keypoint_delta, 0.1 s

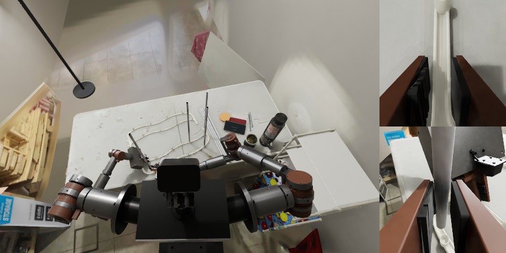R -282 1248 443, -91 35 23, 25 1 97, 12. L -349 1344 536, 54 83 18, 31 1 -95, 15. Camera 1366, -2 85 52, 100 3 0

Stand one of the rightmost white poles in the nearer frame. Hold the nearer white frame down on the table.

R500500500501500505499500497 L500500500498500507502500493
